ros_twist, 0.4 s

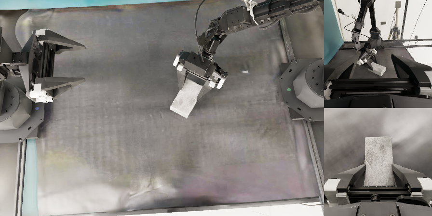R 6 -79 61, -55 37 -75, 56 83 -1, 48. L -7 176 303, 0 -100 -2, -100 0 -1, 67. Camera -282 13 816, 31 -1 -95, -7 -100 -1

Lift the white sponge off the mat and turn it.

right_twist: {linear: {x: 0.072, y: 0.094, z: 0.003}, angular: {x: -0.01, y: -0.01, z: -0.43}}
right_gripper: {position: 0.037}
left_twist: {linear: {x: 0.000, y: 0.000, z: 0.000}, angular: {x: 0.00, y: 0.00, z: 0.00}}
left_gripper: {position: 0.067}
